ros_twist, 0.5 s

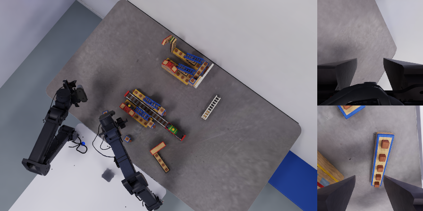R 199 144 73, 12 30 -95, -91 41 2, 49. L 250 417 177, 65 36 -67, 45 53 72, 45. Camera 296 -116 1526, 10 9 -99, 61 -79 -1

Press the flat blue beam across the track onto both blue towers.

right_twist: {linear: {x: -0.001, y: 0.000, z: 0.000}, angular: {x: 0.00, y: 0.00, z: 0.00}}
right_gripper: {position: 0.049}
left_twist: {linear: {x: 0.001, y: -0.001, z: 0.000}, angular: {x: 0.00, y: 0.00, z: -0.01}}
left_gripper: {position: 0.046}
